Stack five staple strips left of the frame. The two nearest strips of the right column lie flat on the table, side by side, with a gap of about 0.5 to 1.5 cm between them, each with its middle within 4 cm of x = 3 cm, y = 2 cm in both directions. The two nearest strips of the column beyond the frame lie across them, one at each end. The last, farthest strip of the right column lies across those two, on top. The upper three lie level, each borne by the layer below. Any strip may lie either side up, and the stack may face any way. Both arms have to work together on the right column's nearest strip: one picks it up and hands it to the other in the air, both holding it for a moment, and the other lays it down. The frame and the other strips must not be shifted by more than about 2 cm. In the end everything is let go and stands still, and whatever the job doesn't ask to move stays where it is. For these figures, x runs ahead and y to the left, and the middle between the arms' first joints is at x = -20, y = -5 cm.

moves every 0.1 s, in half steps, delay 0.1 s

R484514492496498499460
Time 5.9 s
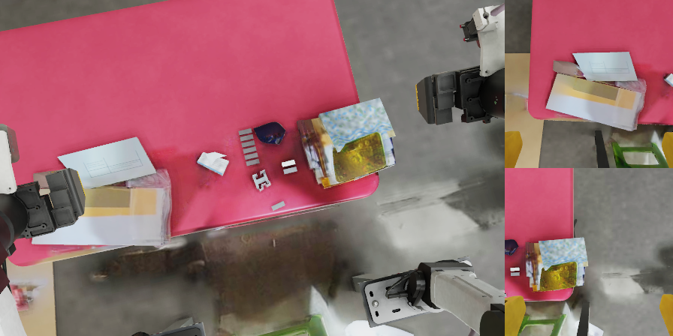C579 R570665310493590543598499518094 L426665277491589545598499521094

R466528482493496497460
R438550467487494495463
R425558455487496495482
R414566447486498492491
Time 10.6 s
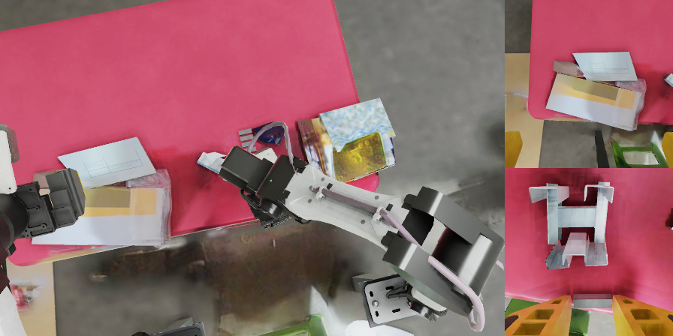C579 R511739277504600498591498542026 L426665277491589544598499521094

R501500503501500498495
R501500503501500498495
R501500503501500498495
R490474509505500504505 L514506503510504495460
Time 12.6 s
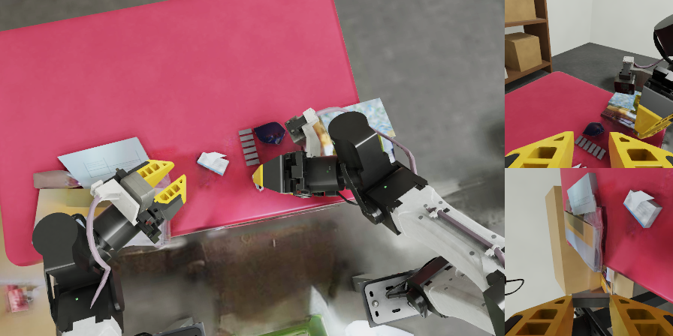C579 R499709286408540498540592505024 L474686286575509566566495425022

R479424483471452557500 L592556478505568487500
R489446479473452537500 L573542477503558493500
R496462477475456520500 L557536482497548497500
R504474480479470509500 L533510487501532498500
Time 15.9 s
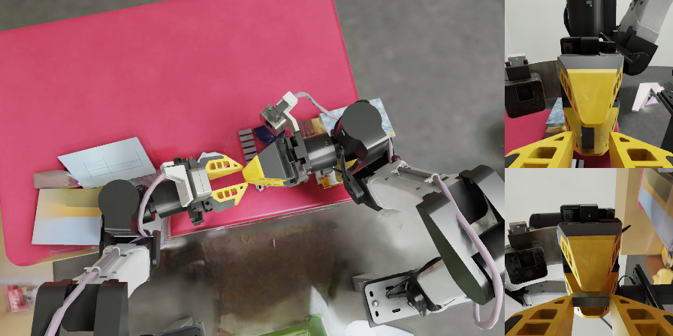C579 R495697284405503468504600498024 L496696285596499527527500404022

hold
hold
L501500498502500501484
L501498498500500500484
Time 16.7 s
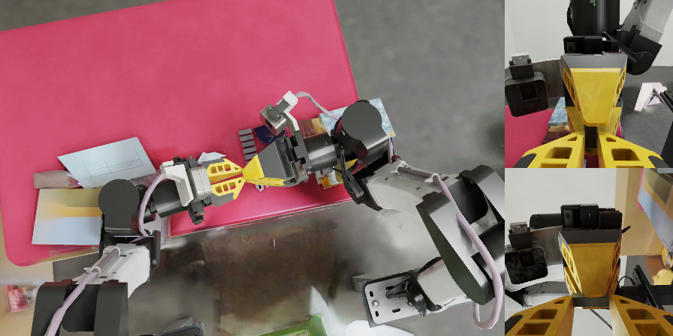C579 R495697284405503468504600498024 L495696285596499528528500404007

hold
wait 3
R500500500500500500517
R500502500500500500517
R500502500500500500510
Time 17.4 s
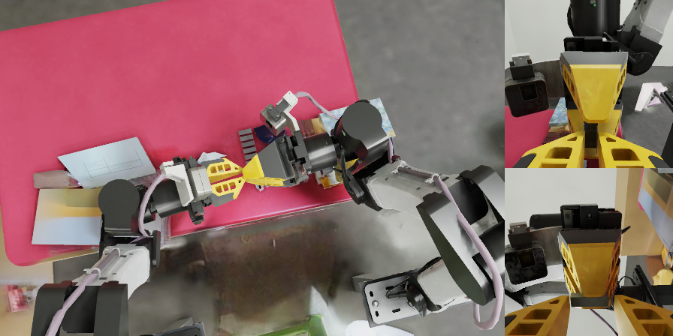C579 R495697284405503468504600498035 L496696285596499528528500404007

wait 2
L499504497
R512502503 L484510496491496501500
R525504508 L471516493485492500500
R536512512500510496500 L465524491468480505500
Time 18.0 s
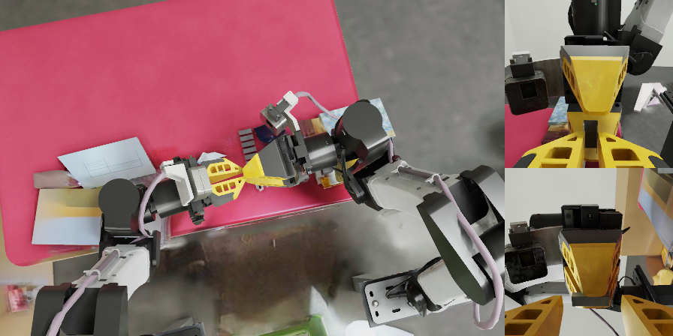C579 R496697285405503469504600498040 L495696285596500529529497404007

R541520510498518488500 L463532490456472508500
R541532505504526478500 L467530491456466519500
R539540511517532472500 L468532498457464528500
R533546515531532465500 L468534509461464538500
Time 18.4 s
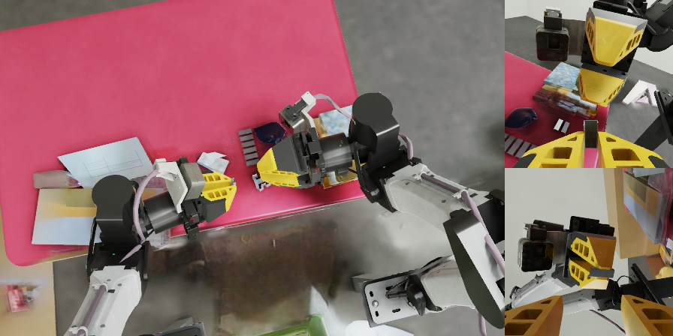C579 R502700286404511476515598487040 L491703281591518538542465416007

R527554519536528458500 L466526525469466546500
R525554525539520451492 L469524531471472553500
R521548534540514447492 L467528528466476558500
R521540539542506448500 L469530529467480562500
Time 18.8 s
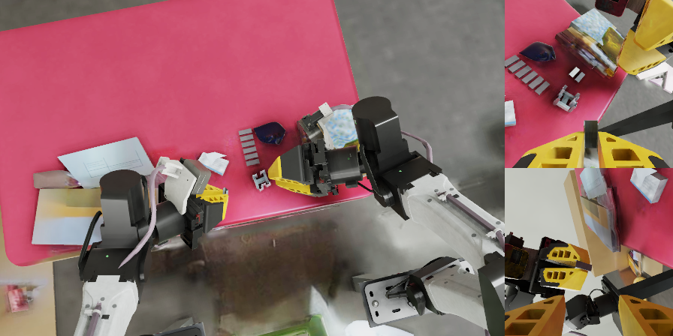C579 R507708285407536488538592487034 L487711280577551540563453438007

R521540534539500444500 L469534529467484567500
R519542527533490444500 L471542525466488570500
R520542525529486443500 L469546524465492572500
R522548526525480443500 L471544525467496573500
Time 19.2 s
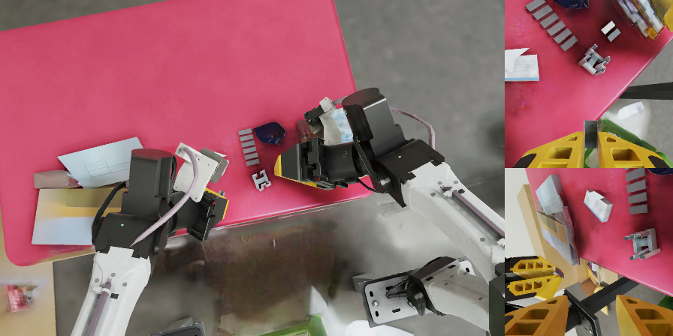C579 R511713288422562494562578496032 L485718279552582525580464452007

R524554522518476443500 L473544526468498576500
R522550520514474448500 L480542524471500573500
R519544516512472453500 L482542525475502570500
R516538513510476463500 L488548525487500549500
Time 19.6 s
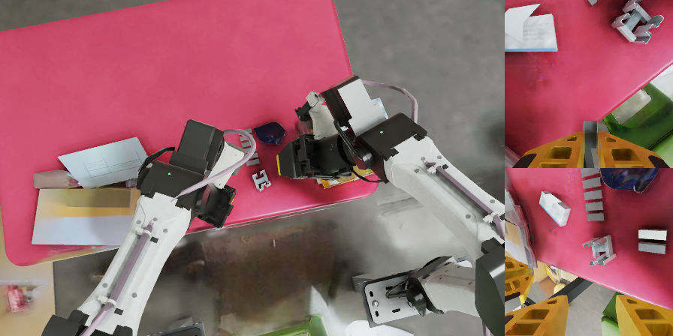C579 R514719291443581489581558507032 L484725279517598503587486453007

R515534512508478469500 L494552526498496527500
R510526506504484478500 L493536517501494513500
R507518503503488486500 L497522514502494507500
R504514500501492492500 L496516505499496504500
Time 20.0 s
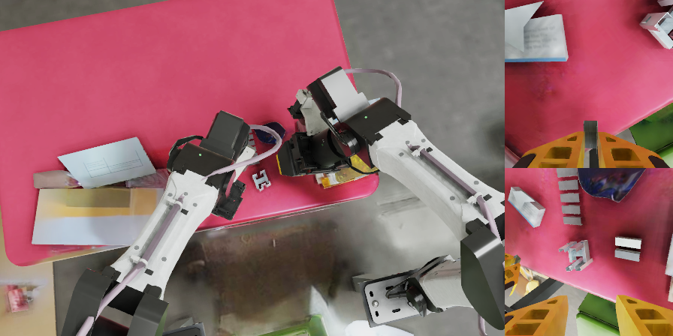C579 R516722293455588488587547516032 L483731282503600500588497452007

R501512496500494494500 L499514504
R501512496498496495500 L499514502
R501512496498496495500 L499514502
R500510496498496495500 L499512502
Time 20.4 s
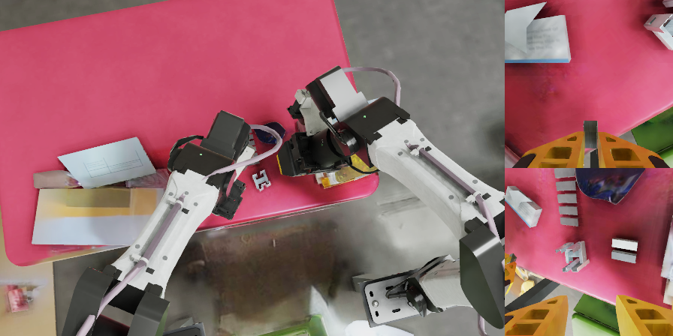C579 R516722293456589488587545518032 L483732282502600500588498452007

R499506497 L499508502
hold
hold
hold
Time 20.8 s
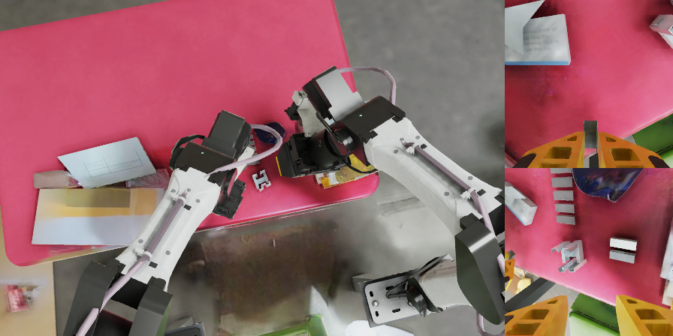C579 R516723293458590487588544519032 L483733282502600499588498453007

hold
L499512502
L499522502
L497524497
L494526487
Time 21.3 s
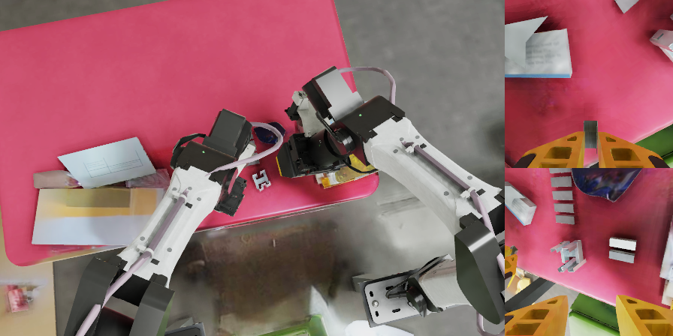C579 R516723293458590487588544519032 L484734284503600501588498453007

L493528484495500502500
L493528484495498502500
L491524484495500502500
L491522484495500502500
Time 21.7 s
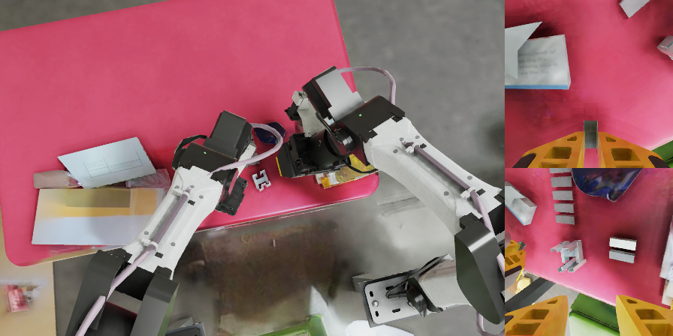C579 R516723293458590487588544519032 L484737284503600501588498453007

L493522484495500502500
L493520484495500502500
L491518484495500502500
L493514484
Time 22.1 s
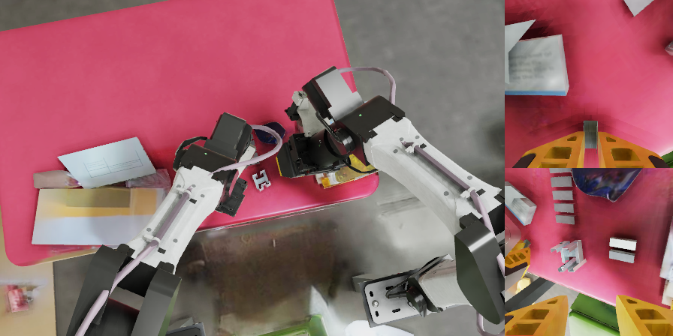C579 R516723293458590487588544519032 L484739284503600501588498453007

L493512484
L493510484495500502500
L493510484495500502500
L493510484
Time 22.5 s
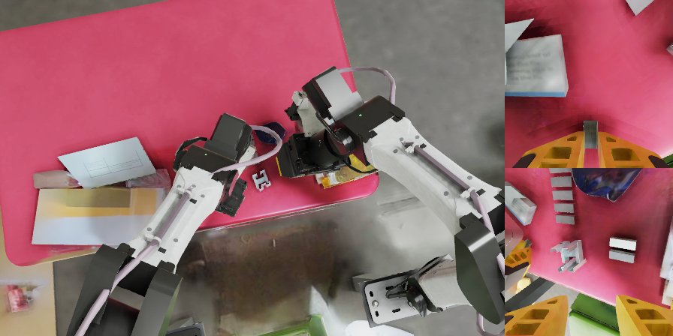C579 R516723293458590487588544519032 L484740284503600501588498453007

L494508487
L497504492
L497504492
L497504492
L497504492
L497504492
L496504494
L496504494
L496504494
L496504494
L497504492
L496502494
L496500494
L496500494497500501515
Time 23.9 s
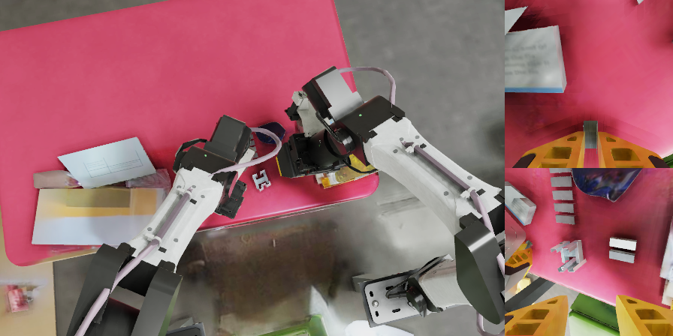C579 R516723293458590487588544519032 L483740283502600500588498453007

L498500495497500501515
L500498500500500500510
hold
hold
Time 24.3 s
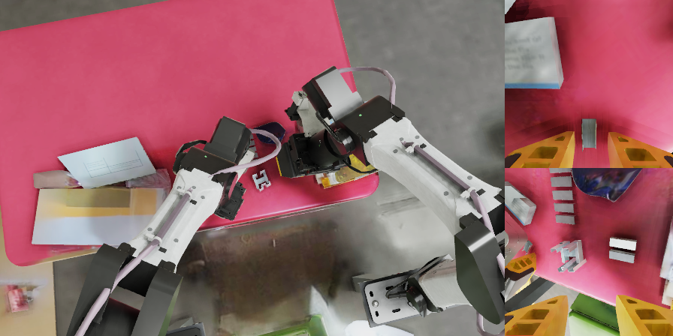C579 R516723293458590487588544519032 L483741282502600499588498453021

hold
L505472515507500498500
L511446528512500496500
L509418532515500495500
L514392546521498491500
R500498500501500492500 L503366546525498486500
R499496502505500483500 L488356536524500484500
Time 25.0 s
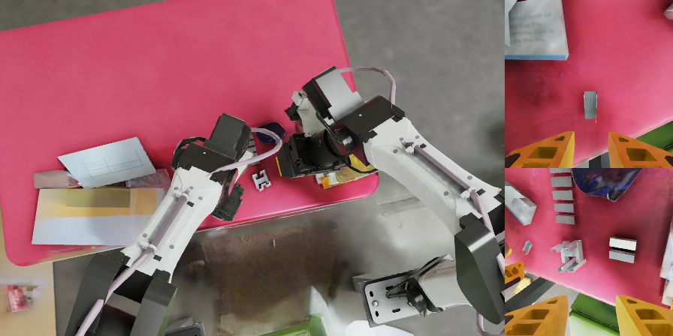C579 R516723292459590486588544519032 L482734281500600497589498454021

R497502507511502468500 L448368516521502478500
R499512513514504454500 L421382505522504472500
R507522514516506444500 L402394498521508469500
R517528517520508437500 L400406491521514469500
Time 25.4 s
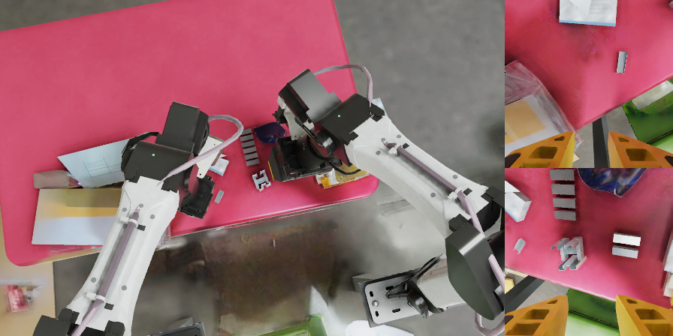C579 R514723291473595487593529524032 L470717281506600502591495460021

R520538521521508446500 L412420493520518471500
R522546521519508456500 L426424501522522472500
R522548520514510471500 L449444504517522474500
R519546516511508483500 L464462505513520477500
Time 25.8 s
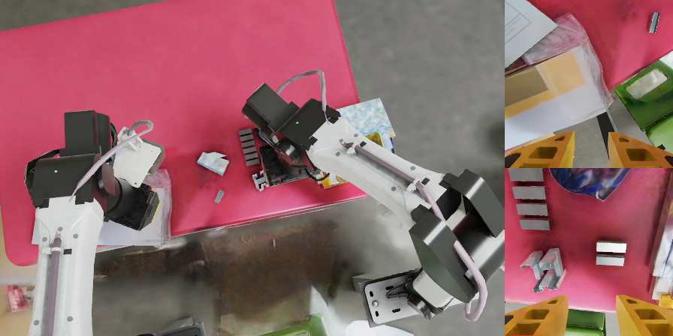C579 R514729292498600493597504525032 L452709276518598502591484462021

R514530514508506490500 L486472507513518484500
R516522504506504491500 L500476517515514489500
R519518497501504492500 L508474523516512491500
R517516496501504492500 L506474522514508493500
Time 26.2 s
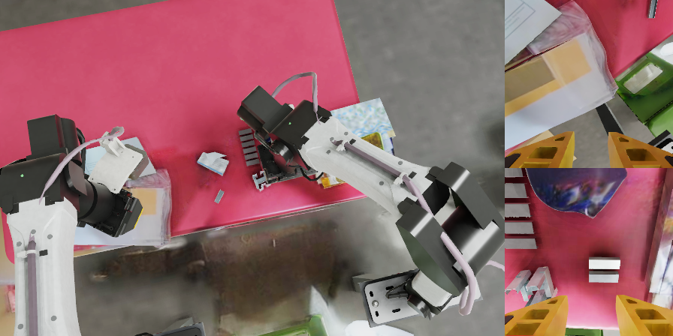C579 R514732294501600497597500523032 L448708274523597500588479457021

R517516496501504492500 L506474522514506493500
R517516496500502494500 L505474521513504494500
R514514497 L503478519510504495500
R509508499 L502486512508502497500
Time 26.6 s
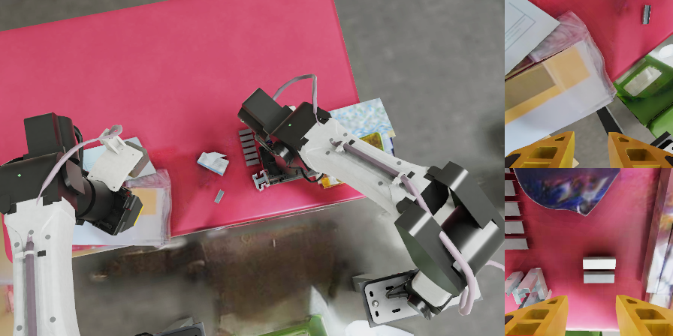C579 R515733293503600497597498522032 L448706275525597503586479454021

R504504501 L502492505
L501496503
L499496502
hold
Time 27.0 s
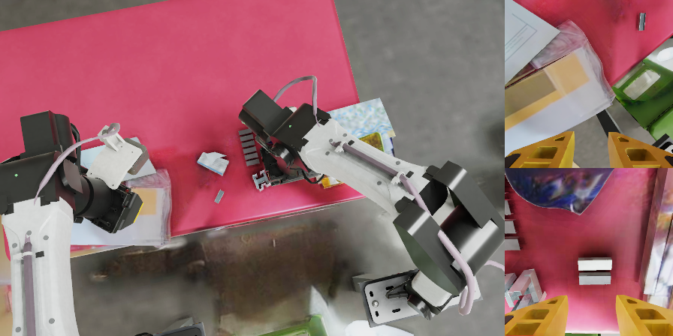C579 R516734293504600497597497522032 L449705276527596505586478453021

hold
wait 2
R503508503
R507514505
R507518503
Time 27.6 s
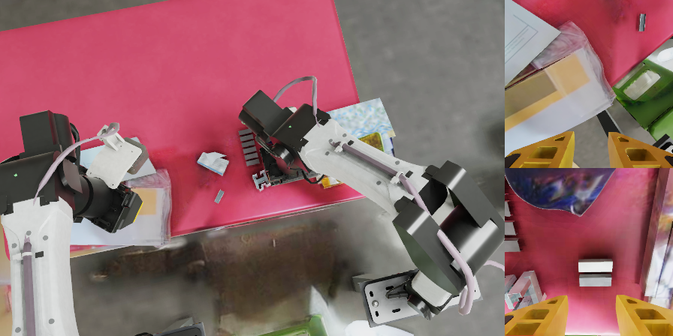C579 R516734293503600497597497522032 L449705276527596505586478453021

R506516502
R505516504
R503512503
R504510501
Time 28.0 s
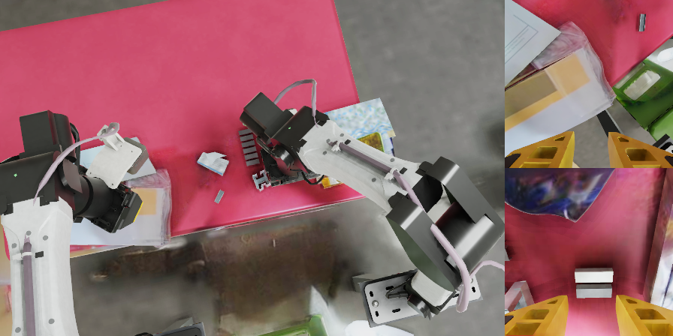C579 R516737293504600497598497522032 L449705276527596505586478453021

R504510501
R503506503
R503504503
hold
